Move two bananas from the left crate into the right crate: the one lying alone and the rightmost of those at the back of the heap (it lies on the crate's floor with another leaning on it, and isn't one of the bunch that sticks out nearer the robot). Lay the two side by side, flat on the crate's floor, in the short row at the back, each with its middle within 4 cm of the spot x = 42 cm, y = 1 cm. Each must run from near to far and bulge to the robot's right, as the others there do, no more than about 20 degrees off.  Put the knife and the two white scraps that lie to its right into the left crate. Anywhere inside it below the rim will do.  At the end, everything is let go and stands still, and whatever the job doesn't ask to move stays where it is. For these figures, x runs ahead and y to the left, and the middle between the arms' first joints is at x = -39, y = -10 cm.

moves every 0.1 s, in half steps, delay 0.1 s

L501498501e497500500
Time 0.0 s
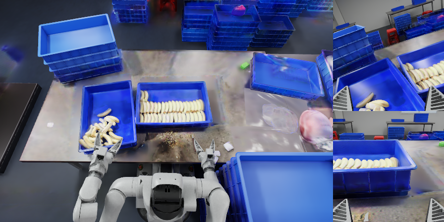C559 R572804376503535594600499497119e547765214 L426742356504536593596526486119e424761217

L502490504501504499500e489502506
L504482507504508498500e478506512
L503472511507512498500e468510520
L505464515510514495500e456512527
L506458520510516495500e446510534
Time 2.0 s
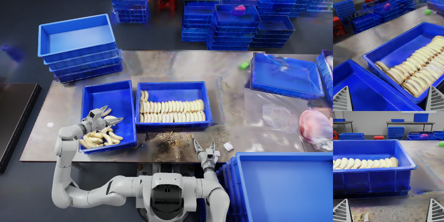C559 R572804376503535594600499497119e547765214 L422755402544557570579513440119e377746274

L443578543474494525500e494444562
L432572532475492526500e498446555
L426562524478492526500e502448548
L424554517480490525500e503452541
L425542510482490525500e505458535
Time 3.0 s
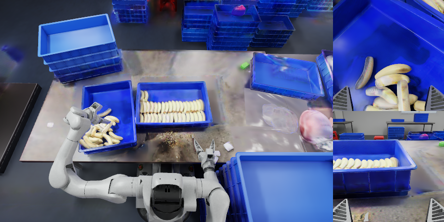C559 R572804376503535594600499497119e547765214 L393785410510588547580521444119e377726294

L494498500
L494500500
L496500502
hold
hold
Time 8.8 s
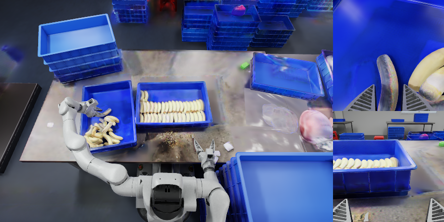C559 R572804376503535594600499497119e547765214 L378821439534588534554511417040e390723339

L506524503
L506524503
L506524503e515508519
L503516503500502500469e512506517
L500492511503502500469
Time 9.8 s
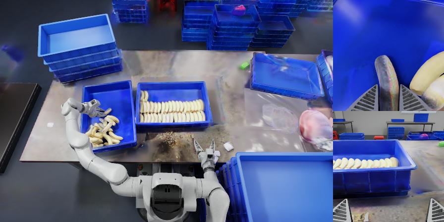C559 R572804376503535594600499497119e547765214 L380825440534588533554511416030e392724341

L507410507501488499490
L516396512503476500490
L520398513501468501490
L520406513501464501490
L519424512501468501490
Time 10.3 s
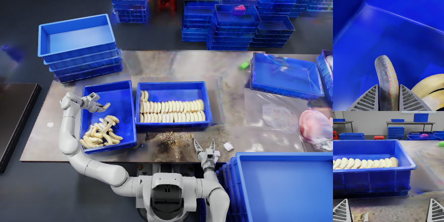C559 R572804376503535594600499497119e547765214 L383806442528588538567510427030e386715331

L519436509501474499490e495466479
L512464505501486499490e498476490
L505470510
L503488503
hold
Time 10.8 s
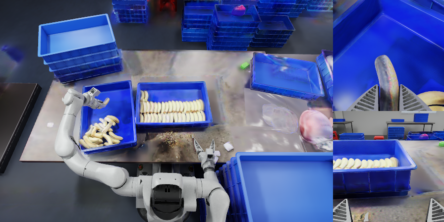C559 R572804376503535594600499497119e547765214 L386796444522588542577511437030e384709326

hold
hold
hold
hold
L504500504e502500504
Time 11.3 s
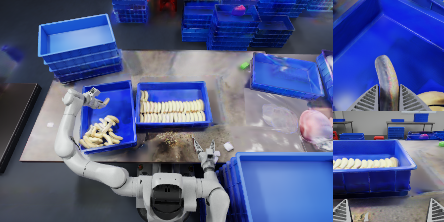C559 R572804376503535594600499497119e547765214 L386796444522588542577511437030e385709327

L515498519503500500490e506498511
L530494541506498497490e511496521
L545490561508496494490e518496530
L556486574511494494490e523494537
L569490584512492492490e527494544
L580488591511488491490e534492551
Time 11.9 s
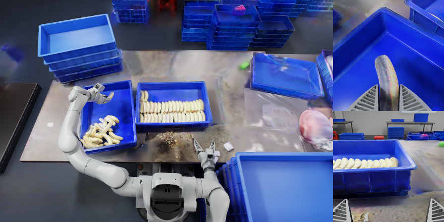C559 R572804376503535594600499497119e547765214 L396793457524583550580512442030e388708333

L588484596511486491490e543492557
L598488594511486491490e549492559
L604494588508484491490e556494560
L605494581505482491490e562494560
L610502570503482491490e569494558
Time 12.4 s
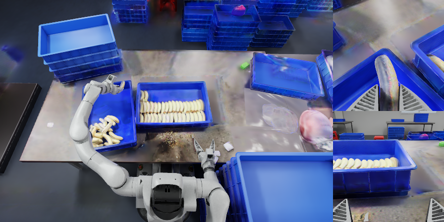C559 R572804376503535594600499497119e547765214 L418789480523576561589509455030e400706346

L611510557500480494490e573496554
L609512544498480496490e575496551
L610518529494482495490e578498545
L604520518491482497490e581500542
L603522503490482499490e582500535
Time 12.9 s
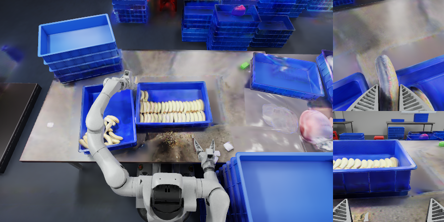C559 R572804376503535594600499497119e547765214 L443791492516576563596503473030e417705358

L601532488487484502490e577502528
L591528481489486503490e573502524
L585528473487490502490e567504519
L573522472489492503490e561504513
L564518472489492503490e554504509
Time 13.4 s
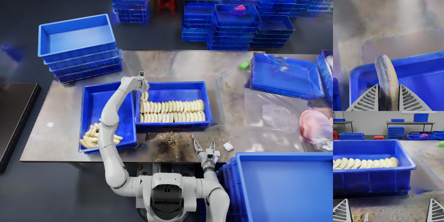C559 R572804376503535594600499497119e547765214 L465797488507582557599501486030e434705364

L550520473492494503490e544504508
L539518476493496502490e531504505
L524502489e520502502
L513498498e511502502
hold
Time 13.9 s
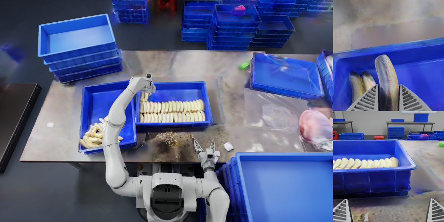C559 R572804376503535594600499497119e547765214 L474801482503586552599502490030e442705365

L503498503
L503498503
L503498503
hold
hold
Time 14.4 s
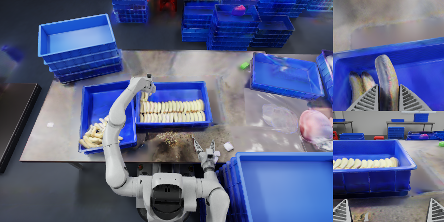C559 R572804376503535594600499497119e547765214 L474801482503585552599502490030e442705365

hold
L500512503
L500524503
L499532501
L499538501
L500534500
L500534500
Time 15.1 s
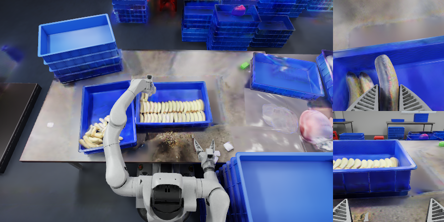C559 R572804376503535594600499497119e547765214 L474805483503585552599502490030e443708366

L500534500
L499538501
L497538500
L499538499
L500538500
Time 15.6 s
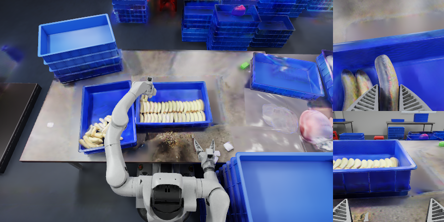C559 R572804376503535594600499497119e547765214 L475812484503585552599502490030e444711367

L500534500
L497534500
L497536500
L499538499
L500532500
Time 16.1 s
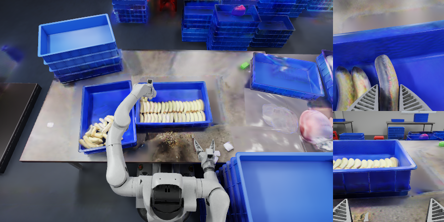C559 R572804376503535594600499497119e547765214 L475819485503585552599502490030e447715368

L499526499e518516501
L499524499
L504516501
L504516501
L500516497499500501514
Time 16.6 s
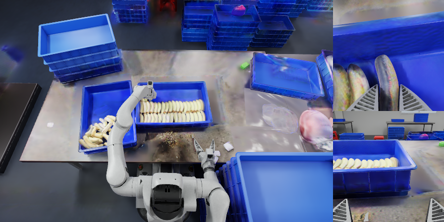C559 R572804376503535594600499497119e547765214 L475824485503585552599502490030e449717368

L498510496499500501510
L498508496499500501508
L498508496
L498508496
L498508496
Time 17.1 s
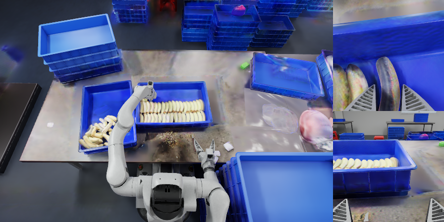C559 R572804376503535594600499497119e547765214 L475824486503585552600502491038e450718368

L498480496
L500452497
L494420497
L488402495
L478398491
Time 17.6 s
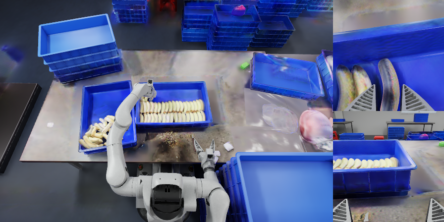C559 R572804376503535594600499497119e547765214 L474816484502586551599503490038e447713367

L473398485
L474416487e447460483
L478430491
L483468492
L494484497
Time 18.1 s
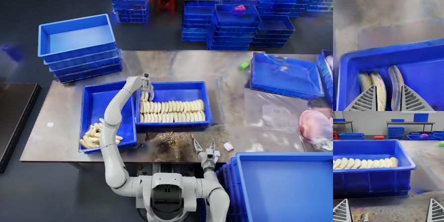C559 R572804376503535594600499497119e547765214 L469797481502586552599503490038e437703364

L503494500
L503494500
L503494500
L503494500
hold
hold
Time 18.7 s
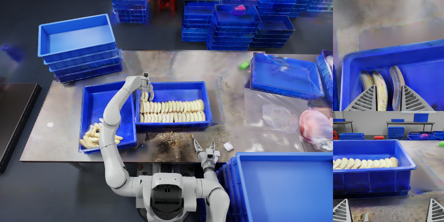C559 R572804376503535594600499497119e547765214 L468796481502586552599503490038e436702364

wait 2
L500496503e499498499
L502488507504500498500e496494496
L500480514508498500500e490486493
L506464520514496500500e485478489
L505454521517494499500e481472485
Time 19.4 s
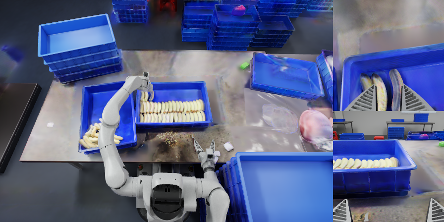C559 R572804376503535594600499497119e547765214 L469793482502584555600503491038e435700363

L502452515518490498500e475468482
L493454507517486497500e471464478
L484462493515484495500e469462474
L470470480512480492500e465460470
L458482463510474493500e462460467
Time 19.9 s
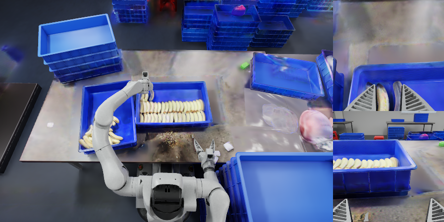C559 R572804376503535594600499497119e547765214 L467786482497577564600501503038e429693358

L443494447505468491500e460462463
L431510427501466490500e459464462
L418520412498462490500e457466458
L411530396497460492500e459468456
L409536380494458492500e460472458
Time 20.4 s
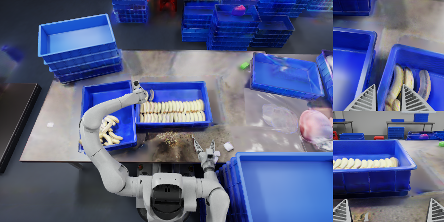C559 R572804376503535594600499497119e547765214 L449791463483577561594495533038e419685349

L413538370491458492500e462478459
L420536368490460493500e465482462
L430536369488464495500e469486466
L441530379489468498500e473490470
L454524397490474499500e479492475
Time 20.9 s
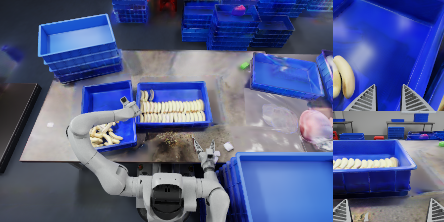C559 R572804376503535594600499497119e547765214 L428803430468584544577496563038e411680341

L467518420493480499500e485494481
L481508453496488499500e490496488
L494502483e496498493
hold
hold
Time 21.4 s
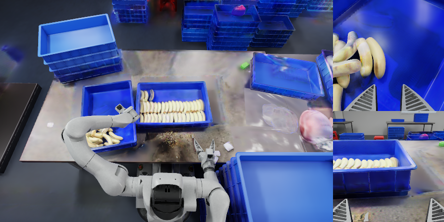C559 R572804376503535594600499497119e547765214 L422806416464586536569499572038e408679337

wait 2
L493512499
L486522500
L483526503
L485526505500502500500
L485526505e483524506
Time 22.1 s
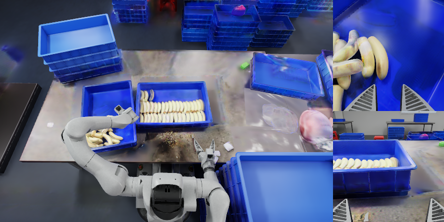C559 R572804376503535594600499497119e547765214 L420809416464586535569499573038e407681338

L487524505499502501500e485524505
L487528502
L487528505
L488530508
L488530508499502499500
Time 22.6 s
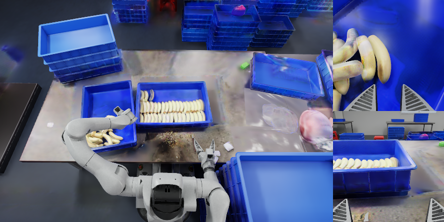C559 R572804376503535594600499497119e547765214 L417815417464586535569500572038e405685340

L488530508
L488530508
L489526506
L489526506
L490528510
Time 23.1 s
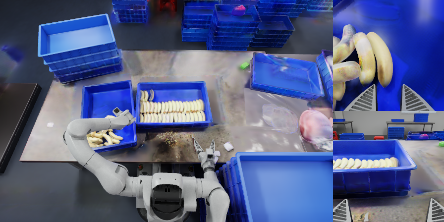C559 R572804376503535594600499497119e547765214 L414821418465587535570500572038e405689342

L493522504
L495516506e493520507
L495514509e492520506
L488516510
L485512516500498503500
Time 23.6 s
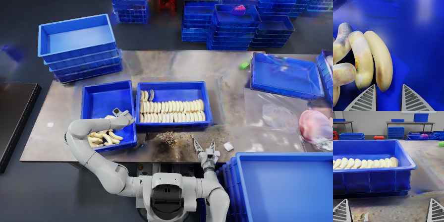C559 R572804376503535594600499497119e547765214 L412826420464587535570500572038e404692344

L485506525500496503500
L484506523500496503500
L482504522500496503500
L484504520501494501500
L491504513500496500472
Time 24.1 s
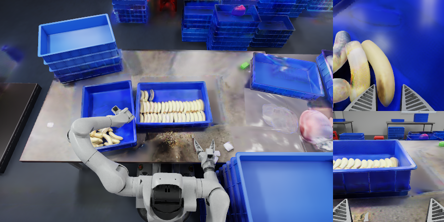C559 R572804376503535594600499497119e547765214 L408826426462586534567500574038e406694346

L496504504500500500472
L500502500500502500482
L500502500500502500483
L500502500500500500483
L503498511
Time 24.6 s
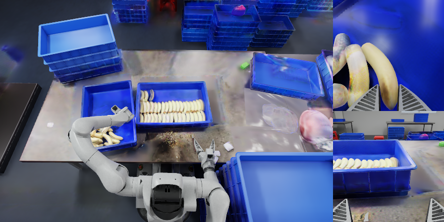C559 R572804376503535594600499497119e547765214 L407826427461586534566500575028e406694347

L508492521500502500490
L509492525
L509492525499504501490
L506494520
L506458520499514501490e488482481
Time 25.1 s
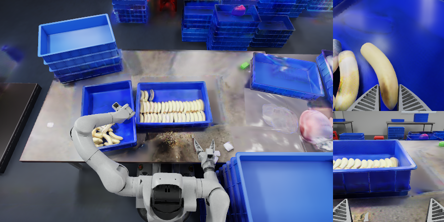C559 R572804376503535594600499497119e547765214 L409824432462586535567500574028e408693347

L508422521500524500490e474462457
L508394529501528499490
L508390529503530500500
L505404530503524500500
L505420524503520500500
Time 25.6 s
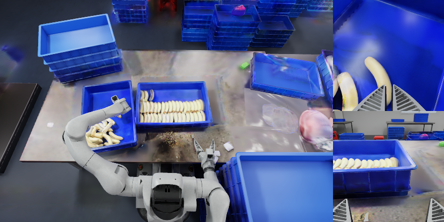C559 R572804376503535594600499497119e547765214 L412806436469586540581501559008e404685339

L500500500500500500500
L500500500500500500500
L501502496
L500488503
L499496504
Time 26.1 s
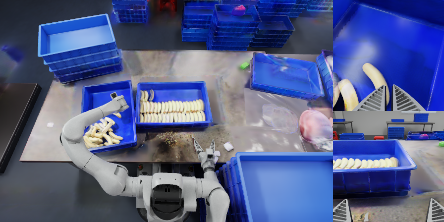C559 R572804376503535594600499497119e547765214 L412801437471586541583501555008e403683336

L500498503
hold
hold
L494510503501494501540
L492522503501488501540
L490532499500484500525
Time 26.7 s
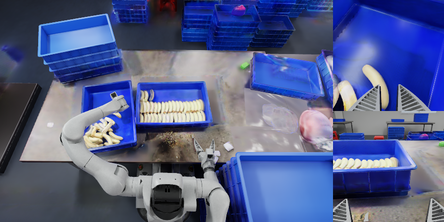C559 R572804376503535594600499497119e547765214 L412801438470586542582501557034e404683337

L493524496500490500506
L491522497499490501500
L490528499499486501500e522506523
L489534498501484501500
L489534500501484501500
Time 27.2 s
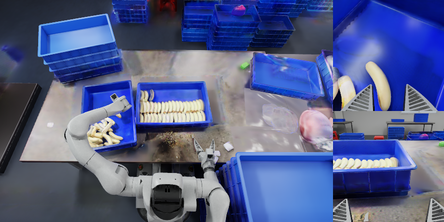C559 R572804376503535594600499497119e547765214 L410807438466586539575500566048e407686342

L493530496500488500500
L491528497499490501500
L490530499499490501500
L489532500499490501500
L487534499500490500500
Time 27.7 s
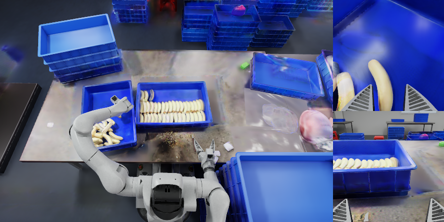C559 R572804376503535594600499497119e547765214 L408813439461585536568500573048e410689347

L489534500500490500500e501530517
L492532500500490500500
L486534500499494501500
L486534503
L489532506
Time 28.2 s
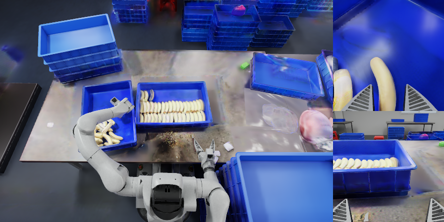C559 R572804376503535594600499497119e547765214 L405820440459585533563500577048e411695350

L494522503
L496516502e490520502
L496514504e490520502
L489524498
L490522499
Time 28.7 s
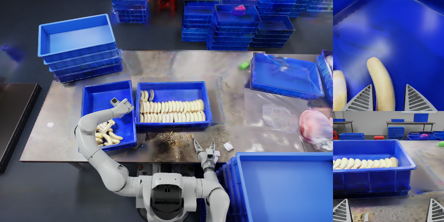C559 R572804376503535594600499497119e547765214 L404824441459585534563500577048e410698352

L496512502500500500461
L500506500500500500461
L500502500500500500478
L500502500500500500481
L500502500500500500481
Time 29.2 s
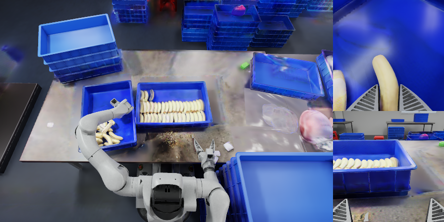C559 R572804376503535594600499497119e547765214 L403826441459585533563500578030e410699352

L500502500500500500481
L500472500
L500440500500502500490
L509408508501514501490
L517396514501524501490
L523396519501530499490
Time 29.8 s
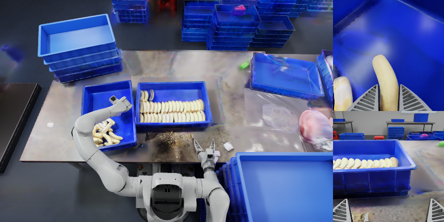C559 R572804376503535594600499497119e547765214 L404815442461585535568501573030e408694348

L525400520501534499490
L522418518503532500490
L519432515501526501490e500456467
L510462507500514500490e509470484
L506474508
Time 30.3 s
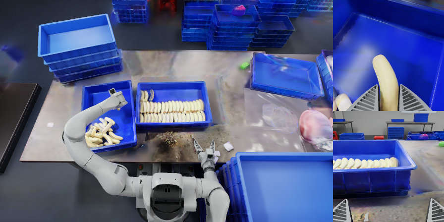C559 R572804376503535594600499497119e547765214 L409797445471585544584501555030e404684338

L501492501
hold
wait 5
L506498517501504501490e509500508
L528492558506514505490e532500530
L565488607512530511490e564502554
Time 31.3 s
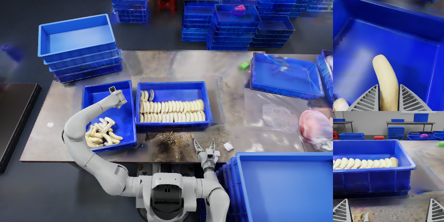C559 R572804376503535594600499497119e547765214 L411794449472584546586500552030e408683339

L614496636512546514490e595512574
L670514640510556512490e619528586
L719538620505562510490e632546585
L749560582500564506490e634560573
L746574541496558502490e622564557
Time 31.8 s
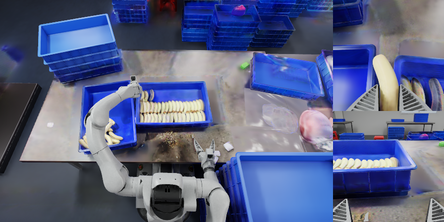C559 R572804376503535594600499497119e547765214 L450793480491577563599502511030e430687355

L705572508494544500490e600558539
L633554492494528500490e564542522
L556530492497512500490e527520509
L510512498
L499504501
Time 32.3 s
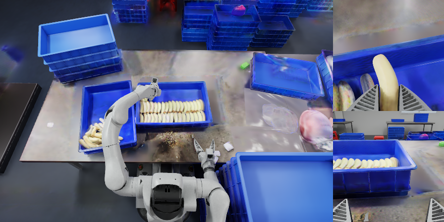C559 R572804376503535594600499497119e547765214 L486804483509579561599502483029e448696363

L499504501
L499504501
L499504501
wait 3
L500512503
L500524503
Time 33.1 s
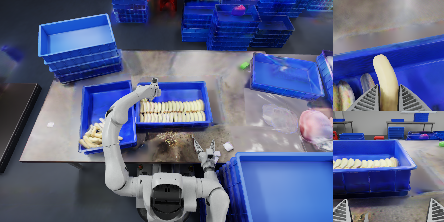C559 R572804376503535594600499497119e547765214 L486805483509579561599502483029e449697363

L501532501
L502532504
L502532504
L500530503
L501530501
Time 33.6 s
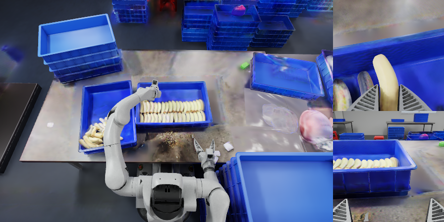C559 R572804376503535594600499497119e547765214 L486812484509579561599502483029e450701364

L500530503
L500532503
L500532503
L501532501
L501530501
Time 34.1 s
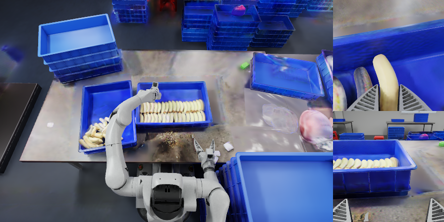C559 R572804376503535594600499497119e547765214 L486819485509579561599502483029e451706366

L501526501
L499524501
L499524501
L500522500
L500514500500500500514
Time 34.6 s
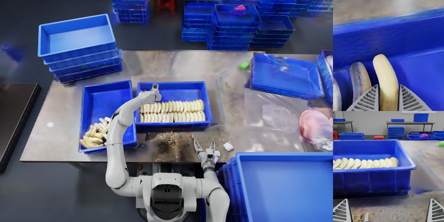C559 R572804376503535594600499497119e547765214 L486825486509579561599502483029e453710367

L500504500500500500510
L499502499499500501509
hold
hold
L499504499
